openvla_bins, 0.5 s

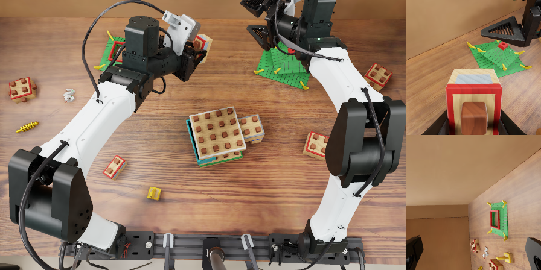R 118 -305 761, -75 -45 48, 30 42 86, 81. L -12 -205 720, 66 -41 64, 72 59 -37, 31. Camera 837, -1 -36 -93

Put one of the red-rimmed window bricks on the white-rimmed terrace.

168 119 147 124 160 142 223 145 138 136 109 104 145 0
